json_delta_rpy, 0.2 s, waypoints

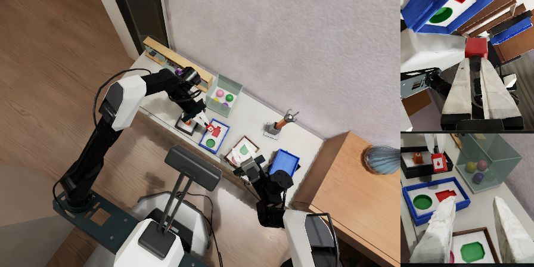R 391 -89 162, 56 79 -24, 81 -49 32, 41. L 423 73 116, -12 -79 -60, 79 -45 42, 13. Camera 203 -33 888, 22 13 -97, 50 -87 0

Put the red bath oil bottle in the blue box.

{"right": {"position": {"x": -14.2, "y": 45.6, "z": -39.6}, "rotation": {"roll": -0.1, "pitch": -2.1, "yaw": 7.2}, "grip": 0.40}, "left": {"position": {"x": -13.4, "y": -27.4, "z": -3.0}, "rotation": {"roll": -5.2, "pitch": 6.7, "yaw": 1.2}, "grip": 0.00}}
